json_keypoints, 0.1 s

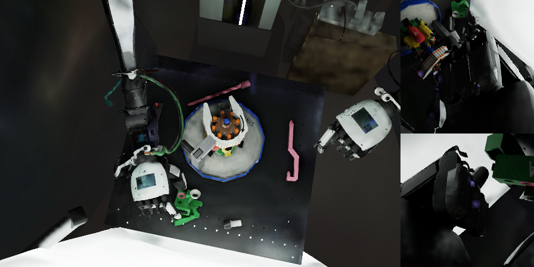R 630 -57 44, 19 77 -61, -91 -10 -41, 62, tips 16 115 74, 19 29 81, 16 74 8, 35 72 0, 52 73 -14. L 425 284 203, -14 -43 -89, 77 -61 18, 89, tips 30 -127 71, 26 -12 75, 20 -72 11, 36 -69 -3, 50 -67 -14. Camera 735 22 1182, -25 -5 -97, -22 98 0
{"right": {"points": [606.7, -148.7, 117.8, 666.7, -52.8, 60.6, 592.5, -60.9, 27.6], "thumb": [16.3, 115.0, 74.4], "index": [18.6, 28.7, 80.9], "middle": [15.9, 74.3, 8.5], "ring": [35.2, 72.4, -0.4], "little": [51.5, 73.1, -14.1]}, "left": {"points": [441.6, 335.6, 309.5, 466.9, 250.1, 212.3, 382.6, 317.0, 193.0], "thumb": [30.1, -127.3, 70.7], "index": [26.4, -12.2, 74.5], "middle": [20.5, -71.8, 11.4], "ring": [35.6, -69.5, -3.0], "little": [50.0, -67.5, -14.5]}}

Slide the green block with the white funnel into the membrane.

{"right": {"points": [604.1, -144.8, 107.9, 642.4, -50.7, 41.0, 605.5, -55.1, 25.7], "thumb": [17.4, 109.4, 74.2], "index": [19.2, 34.0, 80.2]}, "left": {"points": [441.6, 335.5, 309.5, 469.2, 248.5, 212.7, 380.5, 318.8, 192.6], "thumb": [30.2, -126.9, 70.8], "index": [26.5, -12.7, 74.5], "middle": [20.5, -71.8, 11.5]}}
